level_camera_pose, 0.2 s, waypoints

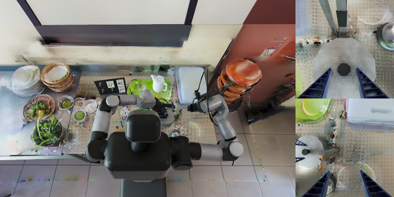R 339 1102 491, -17 93 34, 98 14 12, 56. L 168 1227 501, 56 83 -7, -12 0 -99, 47. Camera 1309, 1 88 47, 100 -2 0
R585776373483593534598514512056 L542807375556583493488500401047

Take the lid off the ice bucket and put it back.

L543808375556583493488500401046
